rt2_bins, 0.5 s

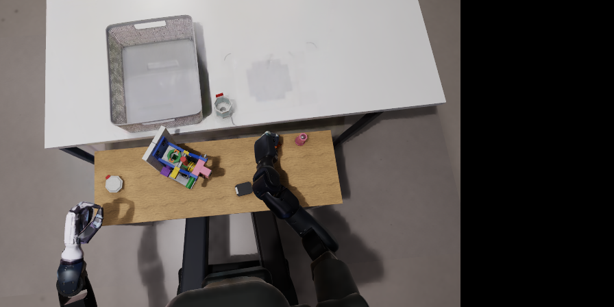R 458 -208 -51, 12 -30 -95, 93 37 0, 28, tips -55 89 160, -59 137 172, -48 91 112, -66 101 104, -85 106 97. L 321 307 184, 41 -91 7, 84 41 35, 0, tips -4 104 160, -6 136 166, 13 109 112, 26 107 111, 47 108 113. Camera 208 -24 1061, 22 -3 -97, -16 -99 -1

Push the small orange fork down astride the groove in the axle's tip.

0 128 127 119 128 128 128 166 128 128 128 128 128 128 128 128 128 128 128 128 128 128 128 128 128 128 128 128 128 255 128 128 128 128 128 128 128 128 128 128 128 128 128 128 128
